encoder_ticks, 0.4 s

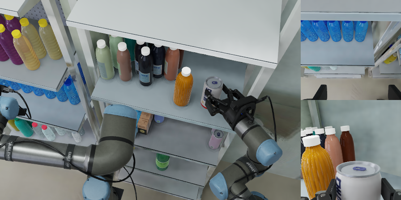R joints -41 -49 -125 -17 82 7, 388 -96 575, 76 63 -17, 63 -78 -9, 65. L joints 11 -75 -93 -107 62 101, 190 670 410, 49 -1 -87, 1 -100 1, 88. Camera -245 -25 1505, 49 13 -86, 26 -96 0
1584,1486,628,1857,2979,2123,65,2169,1199,985,829,2756,3196,88

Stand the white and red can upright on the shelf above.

1575,1380,544,2157,2950,2048,25,2169,1199,985,829,2756,3196,88
